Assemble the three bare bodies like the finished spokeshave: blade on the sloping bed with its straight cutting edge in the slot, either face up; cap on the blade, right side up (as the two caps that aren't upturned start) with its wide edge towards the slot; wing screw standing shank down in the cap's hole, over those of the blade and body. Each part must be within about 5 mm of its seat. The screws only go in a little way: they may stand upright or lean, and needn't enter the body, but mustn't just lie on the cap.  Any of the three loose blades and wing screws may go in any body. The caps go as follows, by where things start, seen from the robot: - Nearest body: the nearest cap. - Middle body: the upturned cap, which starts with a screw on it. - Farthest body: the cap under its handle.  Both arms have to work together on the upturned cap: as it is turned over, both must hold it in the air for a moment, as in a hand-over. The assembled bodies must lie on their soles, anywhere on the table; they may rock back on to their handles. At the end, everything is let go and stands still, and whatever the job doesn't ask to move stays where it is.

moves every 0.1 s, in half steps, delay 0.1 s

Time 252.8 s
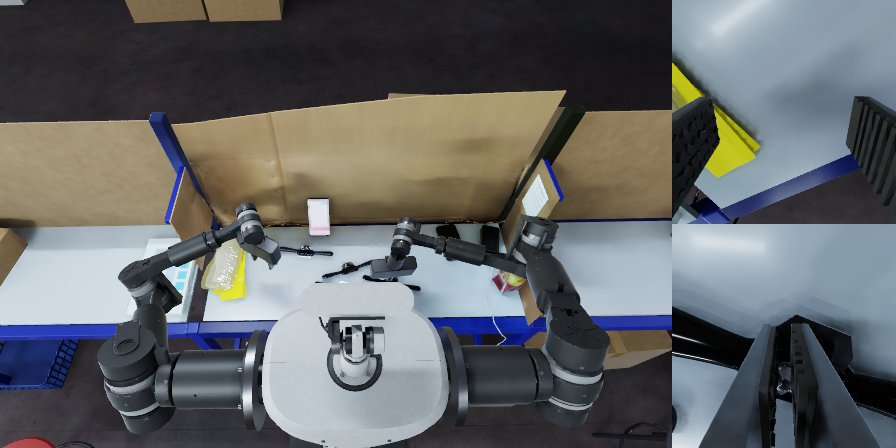C556 R544818404498599517599500512006e630740379 L437793404500600500588500452060e366743363

R511490540490494499500
R519496552487492498500
R522500557485490497500
R520504558486492496500
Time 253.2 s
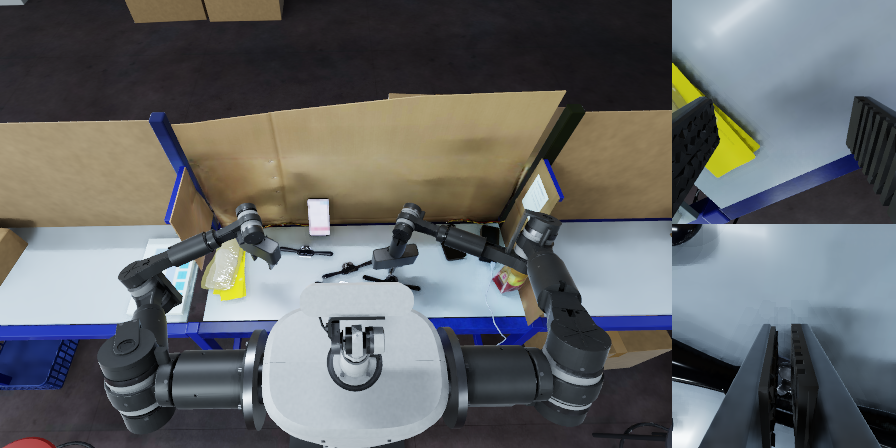C556 R547817412499600508598500519006e629737380 L437793404500600500588500452060e366743363

R517506553487492498500e477502504
R510514538492496498500e479510500
R503520526496500500500
R500518512
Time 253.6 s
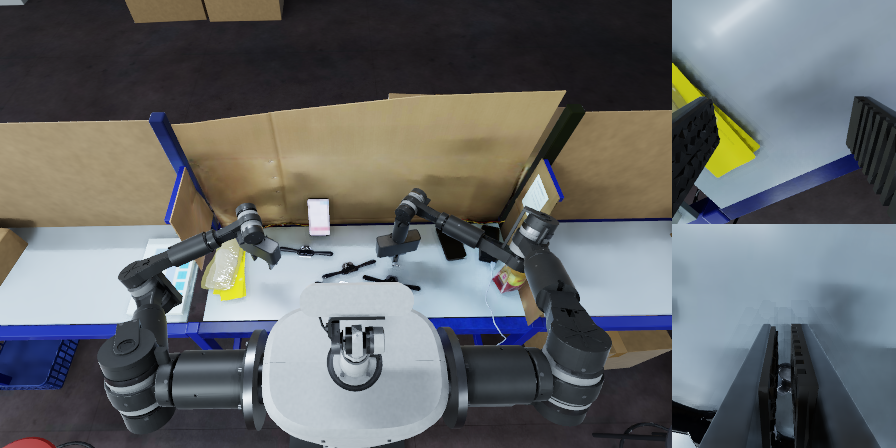C556 R550819422500600501597500523006e626736381 L437793404500600500588500452060e366743363

R500512504
R498506501
hold
hold
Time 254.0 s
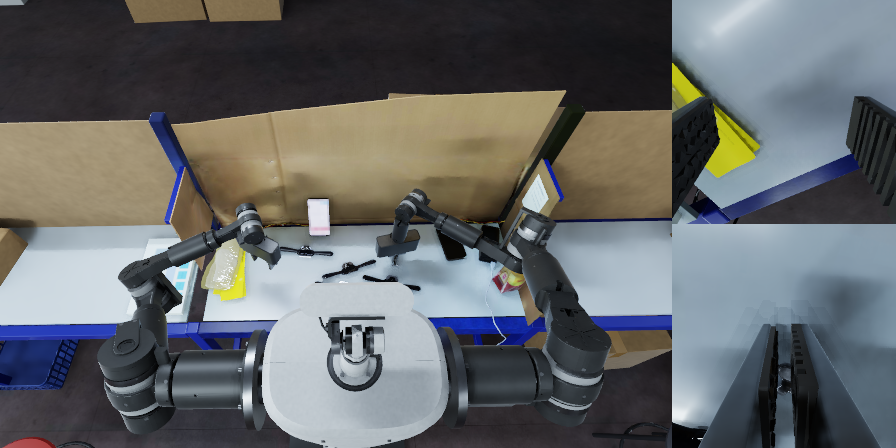C556 R550821423500600500597500523006e625737381 L437793404500600500588500452060e366743363

hold
R500504500
R502506499
R502508499
R501508497
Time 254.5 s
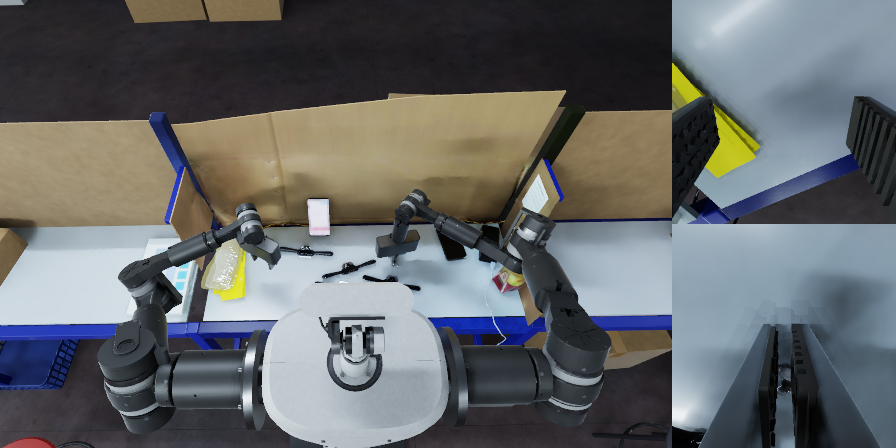C556 R550822423500600500597500523006e624737381 L437793404500600500588500452060e366743363

R501506497
hold
hold
hold
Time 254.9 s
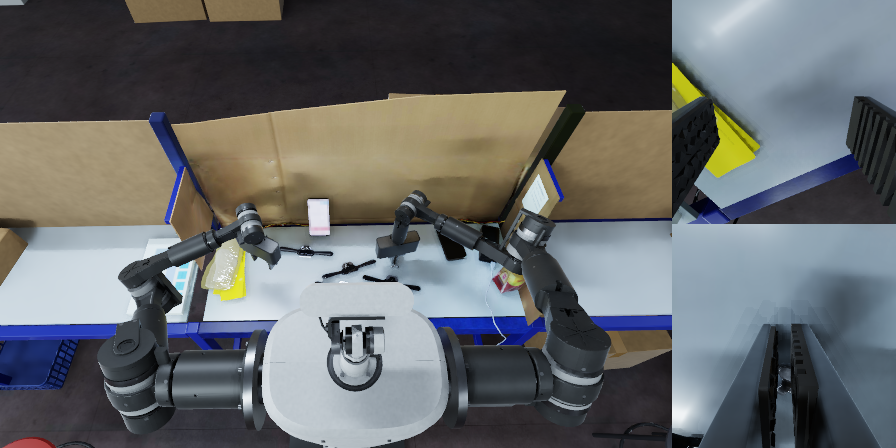C556 R550823423500600500597501523006e624738381 L437793404500600500588500452060e366743363

R501498502501500497540
R499498503502500499540
R497498502500500500524
R500498500
